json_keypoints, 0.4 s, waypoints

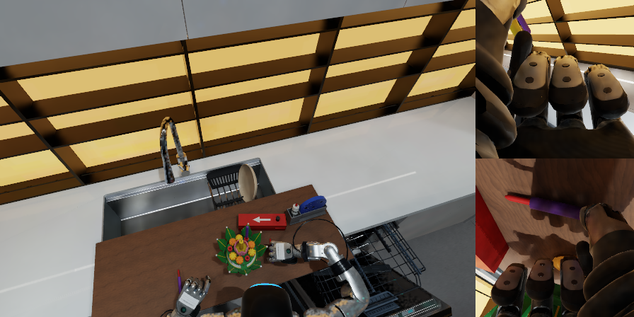R 249 -76 49, 7 12 -99, 2 -99 -12, 25, tips 13 -87 144, 10 -124 142, 12 -90 92, 28 -90 92, 44 -95 87. L 142 180 150, 84 -31 -45, 27 -48 83, 22, tips -7 96 134, -8 130 134, 0 97 84, 14 99 85, 28 102 82. Camera -56 61 1038, 63 1 -78, 1 -100 -1
{"right": {"points": [240.3, -90.8, 167.3, 248.5, -54.0, 51.2, 249.6, -99.0, 45.8], "thumb": [12.7, -87.2, 144.0], "index": [10.2, -123.6, 142.2], "middle": [11.7, -90.4, 92.3], "ring": [28.1, -90.2, 92.3], "little": [43.8, -94.5, 87.3]}, "left": {"points": [41.7, 217.0, 204.0, 147.9, 169.7, 167.6, 136.7, 189.9, 132.7], "thumb": [-6.7, 96.1, 134.3], "index": [-8.4, 129.7, 133.9], "middle": [0.2, 97.0, 84.1], "ring": [13.6, 98.6, 84.7], "little": [28.4, 101.7, 81.8]}}

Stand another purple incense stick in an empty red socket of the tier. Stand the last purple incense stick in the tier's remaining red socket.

{"right": {"points": [240.1, -91.2, 168.1, 248.2, -52.9, 52.1, 249.6, -101.2, 46.5], "thumb": [13.0, -88.3, 143.5], "index": [10.4, -122.3, 141.7], "middle": [11.7, -90.4, 92.2]}, "left": {"points": [34.5, 239.3, 197.3, 127.2, 187.2, 137.1, 108.1, 212.3, 103.6], "thumb": [-6.5, 96.7, 134.0], "index": [-8.3, 128.9, 133.7]}}
